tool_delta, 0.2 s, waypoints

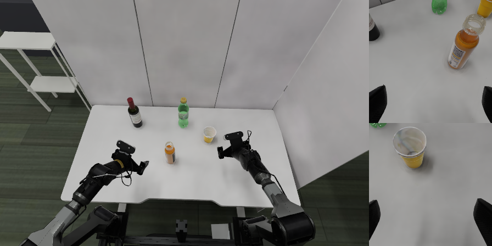R 222 871 435, -14 77 63, 97 -2 25, 99. L -202 827 357, 32 74 59, 88 -1 -47, 99. Camera 1055, 1 84 55, 100 -1 0

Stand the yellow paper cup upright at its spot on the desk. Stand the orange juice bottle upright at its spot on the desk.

R528487535503495498500 L522519517495499507500
